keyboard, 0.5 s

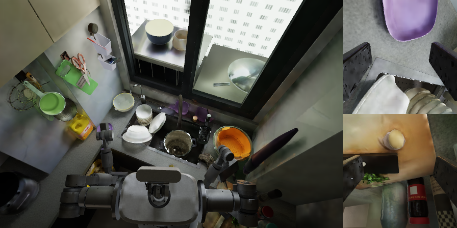R 446 1331 271, 32 81 -49, 84 0 55, 73. L -484 1348 672, -10 85 51, -16 -52 84, 61. Camera 1638, 2 84 54, 100 -2 0

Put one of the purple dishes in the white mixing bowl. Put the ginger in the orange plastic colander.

R> x2 L> a44 f2 s11 k1 q5 x2
